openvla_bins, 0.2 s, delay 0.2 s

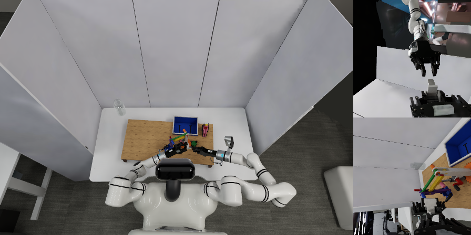R 109 192 1237, -89 -12 45, 33 53 79, 22. L 57 171 1272, 89 -44 -8, 33 53 78, 33. Camera 1510, 2 -48 -87

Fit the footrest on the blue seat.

131 128 126 128 128 128 89 128 128 128 128 128 128 0
